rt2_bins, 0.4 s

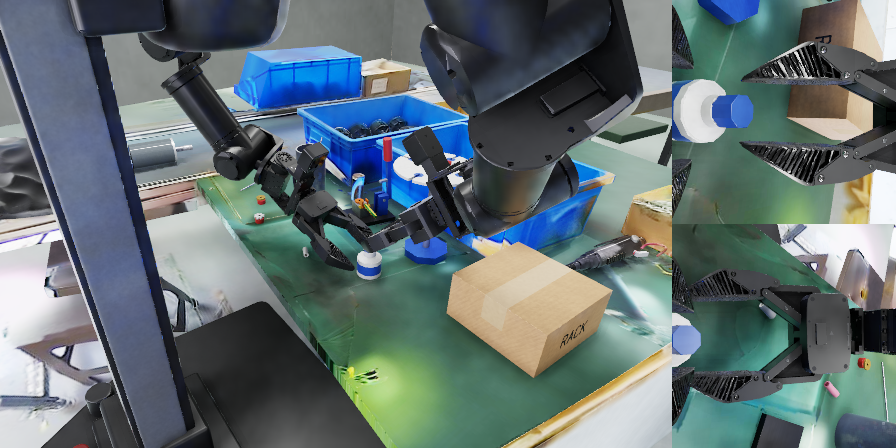R 225 -96 76, -16 75 -64, 98 21 0, 39. L 218 -77 25, 21 -88 -43, -97 -23 -1, 65. Camera -246 -626 523, 51 70 -50, 81 -59 0

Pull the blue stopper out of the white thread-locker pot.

0 127 130 124 128 128 128 157 129 124 126 128 128 128 89
